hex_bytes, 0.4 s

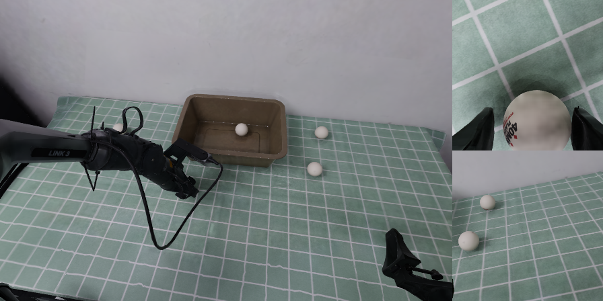R 326 392 107, 23 31 92, 95 12 -28, 100. L -115 534 306, 17 95 25, 83 0 -55, 49. Camera 558, 0 78 62, 100 0 0

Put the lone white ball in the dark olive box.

8008008008008008000007FD7E98017FB7F97EEA97
